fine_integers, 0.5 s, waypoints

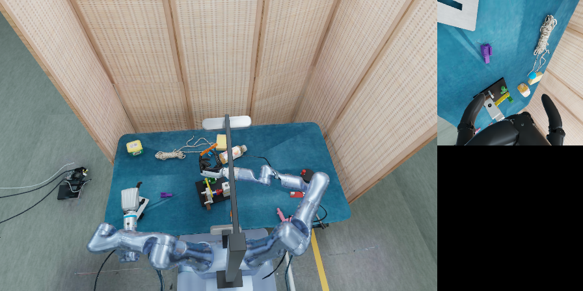R 438 71 377, 100 8 -5, -9 81 -58, 52, tips -36 94 120, -52 132 136, -52 87 95, -55 85 65, -70 83 53. L 332 410 208, 54 -48 -69, 81 8 58, 77, tips 28 87 132, 44 147 141, 38 76 82, 48 74 63, 62 70 51. Camera -181 36 1406, 54 -2 -84, -6 -100 -1
43753,7070,37700,-5550,15427,-4150,5152,-3581,9363,12025,-5232,13206,13650,-5242,8680,9493,-5506,8459,6478,-7042,8275,5310,33175,40984,20842,17215,15734,983,7684,2776,8651,13197,4400,14721,14079,3823,7580,8241,4826,7447,6322,6244,7026,5123

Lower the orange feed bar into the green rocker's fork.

44601,4629,44724,-1028,17795,315,154,-3589,9353,12040,-5232,13192,13649,-5242,8680,9492,-5506,8459,6478,-7042,8275,5310,33178,40982,20844,17223,15735,980,7995,2761,8703,13154,4404,14679,14082,3822,7580,8240,4826,7447,6322,6234,7027,5108
